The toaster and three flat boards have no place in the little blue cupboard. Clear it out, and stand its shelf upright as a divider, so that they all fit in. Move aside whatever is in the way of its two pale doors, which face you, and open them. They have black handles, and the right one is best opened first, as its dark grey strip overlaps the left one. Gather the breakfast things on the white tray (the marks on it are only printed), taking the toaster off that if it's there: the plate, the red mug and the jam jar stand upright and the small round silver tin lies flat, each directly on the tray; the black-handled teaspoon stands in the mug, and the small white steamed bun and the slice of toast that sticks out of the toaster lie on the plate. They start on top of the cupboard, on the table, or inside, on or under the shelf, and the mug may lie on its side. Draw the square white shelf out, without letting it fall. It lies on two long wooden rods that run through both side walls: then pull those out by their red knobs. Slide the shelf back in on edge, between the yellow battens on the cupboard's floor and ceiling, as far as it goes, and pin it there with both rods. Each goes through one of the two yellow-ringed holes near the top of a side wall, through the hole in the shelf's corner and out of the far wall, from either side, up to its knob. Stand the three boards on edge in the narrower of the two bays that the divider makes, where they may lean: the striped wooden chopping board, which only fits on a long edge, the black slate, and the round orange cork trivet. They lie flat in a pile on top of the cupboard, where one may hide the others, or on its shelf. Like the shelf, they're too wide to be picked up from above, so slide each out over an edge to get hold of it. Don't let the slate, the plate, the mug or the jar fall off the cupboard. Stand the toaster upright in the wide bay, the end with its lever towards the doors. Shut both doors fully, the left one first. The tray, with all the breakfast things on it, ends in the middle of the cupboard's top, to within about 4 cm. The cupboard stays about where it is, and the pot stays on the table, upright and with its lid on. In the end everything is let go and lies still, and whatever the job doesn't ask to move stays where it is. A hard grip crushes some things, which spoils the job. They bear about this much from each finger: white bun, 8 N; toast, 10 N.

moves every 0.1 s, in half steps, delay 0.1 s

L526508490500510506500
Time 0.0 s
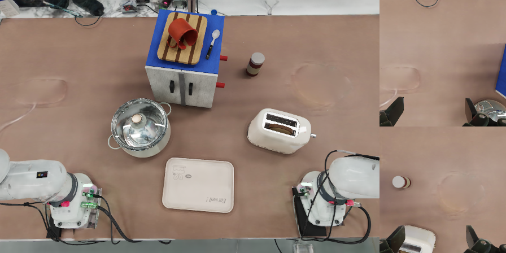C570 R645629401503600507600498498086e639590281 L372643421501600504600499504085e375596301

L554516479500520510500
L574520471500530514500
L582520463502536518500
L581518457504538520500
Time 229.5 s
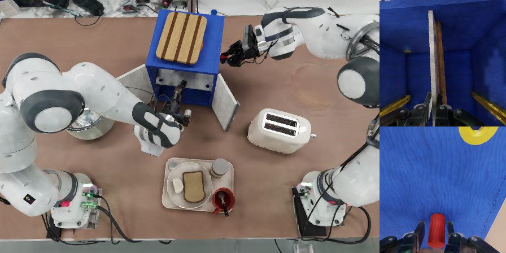C570 R540728423419557511514500599023e617614329 L495724389537501593488599503008e416614314

R498500500500500500478 L495406454503502550493
R498500500500500500478 L489408430501502544493
R498500500500500500478 L483430402500502528493
R498500500 L475450380500502516494
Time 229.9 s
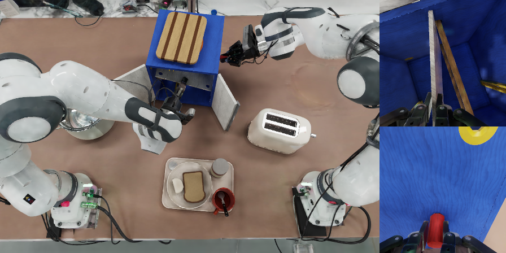C570 R540728423419557511514500599023e617614329 L496714385535509593465594505007e412607307

R498502500 L469466372500502508494
L467472396
L465472400
L459474402
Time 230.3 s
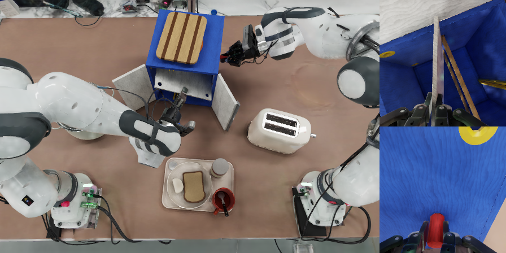C570 R540728423419557511514500599022e617614329 L496713370537511592462592504006e410603299

L455474393
R500500500 L455472413
R500502502 L451470413506498500494
L447468415506496500494
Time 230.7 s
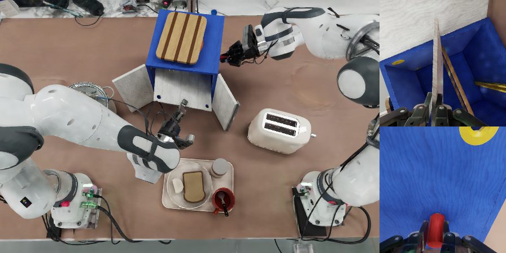C570 R540728423419557511514500599022e617614329 L496714356538512592461592504007e411601294

L445466407506496500494
L449464423506496500494
L449462423506496498494
L447460423506496498494
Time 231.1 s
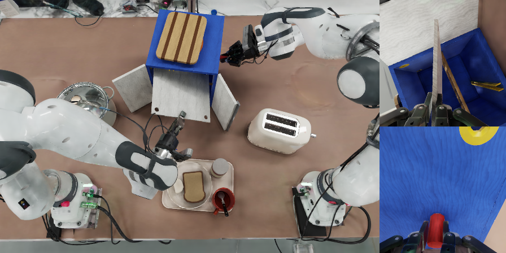C570 R540728423419557511514500599022e617614329 L494714343538513592460591504007e411600289

L445460417506494498494
L449458433508496498494
R508502500 L449458431508496498494
R514502500 L447458429508496498494
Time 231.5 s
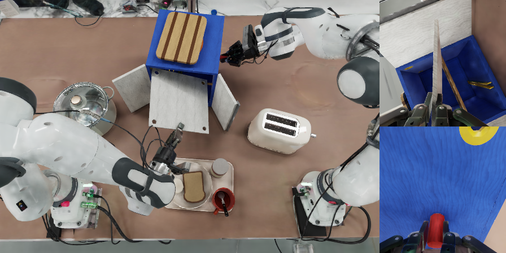C570 R540728423419557511514500599022e617614329 L492714331538514592459591503007e411599284

R522500498 L447458423508494498494
R522500498 L451454439510496496494
R534500496 L445434451516496510494
R544502493 L434418461518496526494
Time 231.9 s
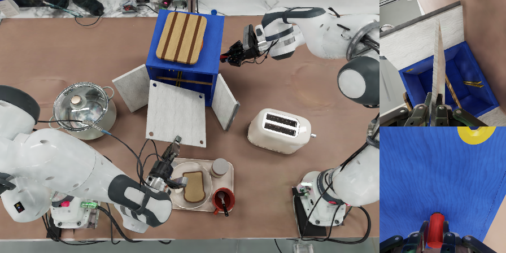C570 R541728423419557511514501599022e618614329 L489715317537517591456590502006e410598279

R554502491 L428404483518496538494
R562502491 L428392501518498542494
R568502489 L428390517518500542494
R572502489502502494490 L424394527520500542494
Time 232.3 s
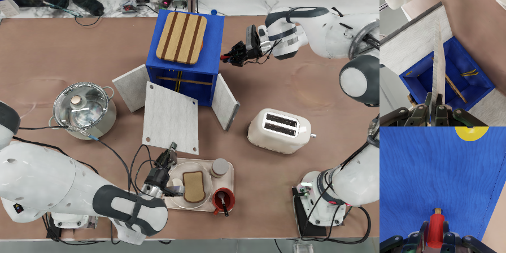C570 R544728423417555510514502599022e620613329 L484710312533523592434575504006e401594272

R592502485504502494490 L430416527518500538494
R612500483504500494490 L438438527516498536494
R620500479502500494490 L446456525514498530494
R626496477 L452470523512496528494
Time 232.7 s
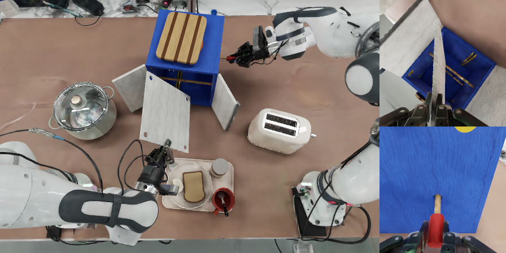C570 R554729422418556511514501599023e623612329 L480703313530525592419558511006e389592264

R622494475 L454476521510494528494
R616490471 L456476519510494528494
R592488475 L460474518510494520494
R590484473 L466480516508496520494
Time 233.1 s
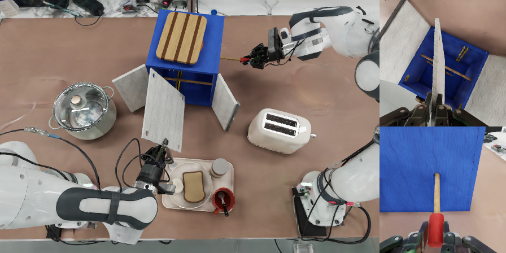C570 R570730421419557511514501599023e628610328 L478705314526528592410543513006e388592263

R592484473 L470490516508494520494
R600482471 L470500516508494524494
R584482471 L472502516508494520494
R586482469 L474510516508492522494
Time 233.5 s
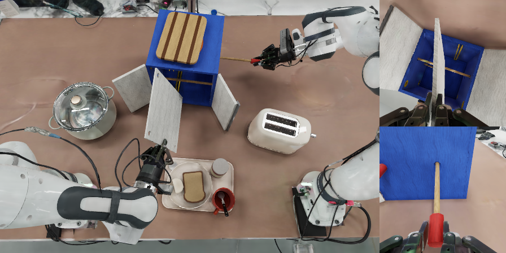C570 R583730420419558511514501599023e632608327 L477706314525529592406531516006e389592264

R588482469 L476514518508490524494
R596482467 L478518518510490528494
R580482469 L480514518510490522494
R580482469 L480524518510490524494
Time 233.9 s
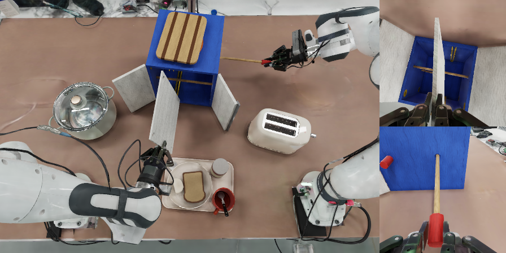C570 R596730418419558512515501599023e636608326 L476711314522531593403517517006e395593268

R582482467 L480530518510492526494
R588482467 L482536518510494528494
R576480467 L486528520510494522494
R568480469 L488510520510494512494
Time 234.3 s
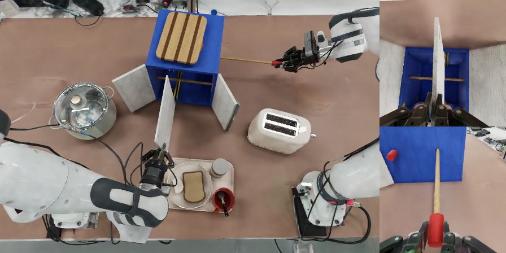C570 R608730417419558512515501599023e640607326 L475719314516533593401502516006e404595274

R556482469 L490494520510494504494
R548482471 L492478520510496500494
R542482472 L492468520512498498494
R534482472 L490464522512498496494
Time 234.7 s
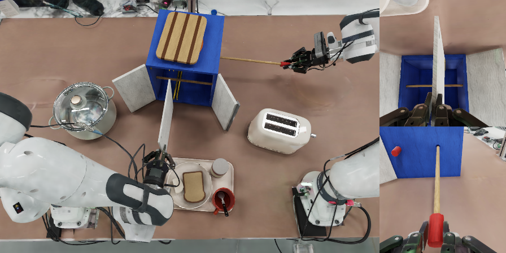C570 R616730415419558512515501599023e642607326 L475722313514535593401499516006e409597277

R528484474 L488464522512498496494
R524484476 L490470518510498496494
R522484476 L492476512506498496494
R522484478 L494480508
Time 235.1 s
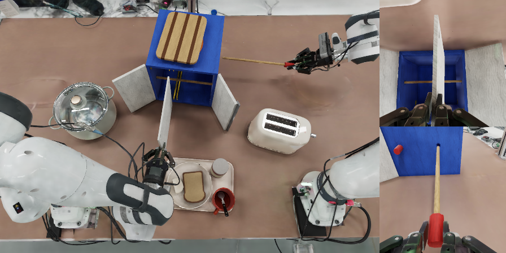C570 R620730414419558512515501599023e644607326 L474720316513531594401498514006e408597277

R524484478 L494484504
R520484480 L494488502
R514484482 L492496498
R508484482 L492502496
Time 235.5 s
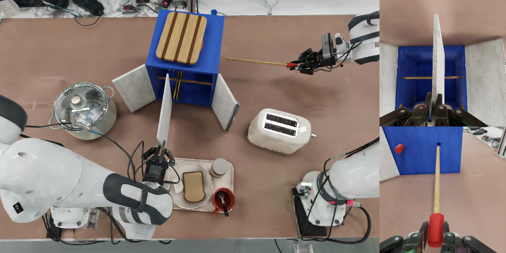C570 R622730414419558512516501599023e644607326 L474717317513529595401499514006e407596276

R504484484 L494506496
R504484484 L498508496
R504486486 L498508496
R502488488 L500506498
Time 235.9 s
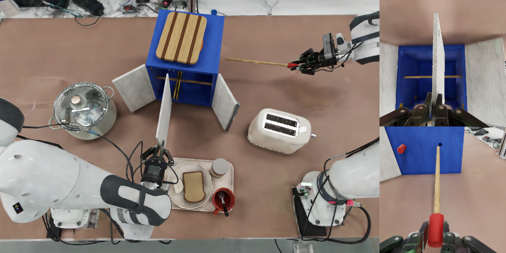C570 R623729413419557511514500599023e645607325 L474717316514529595401499515006e406596275

R498494490 L498504500
R496498492
R494502494
R496504498
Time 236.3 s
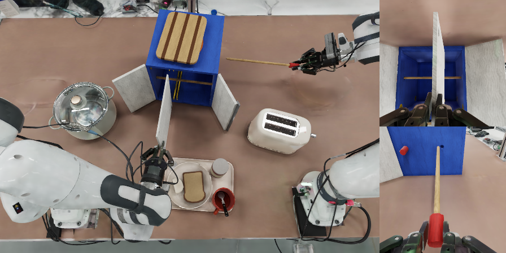C570 R623727412419557511514500599023e645606324 L473718316514530595401500514006e406596275

R498504500
R502504504
R504504504
R504502504
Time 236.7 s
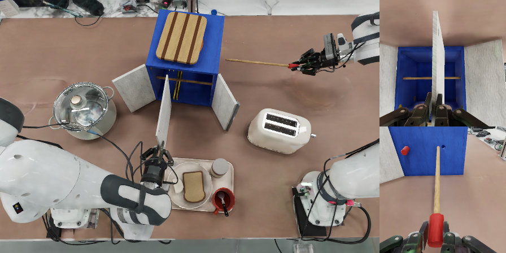C570 R623727411419557511514500599023e644606324 L473718316513530595401500514006e406596275

R502502504
R502502504
R500502504
hold
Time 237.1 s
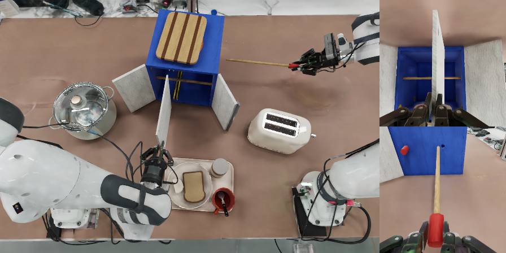C570 R623728411419558511514500599023e644606324 L473718316513530595401500514006e406596275

hold
hold
hold
hold
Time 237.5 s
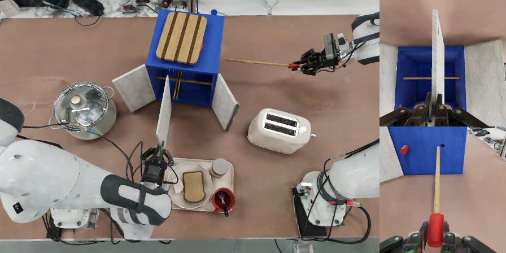C570 R623728411419558511514500599023e644606324 L473718316513530595401500514006e406596275

hold
hold
hold
hold
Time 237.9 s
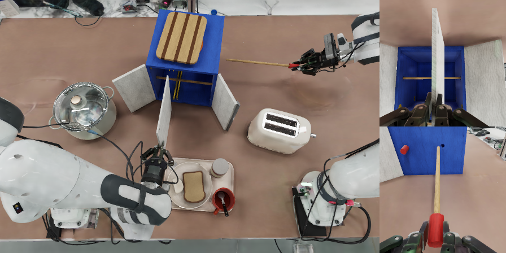C570 R623728411419558511514500599023e644606324 L473718316513530595401500514006e406596276

hold
hold
hold
hold
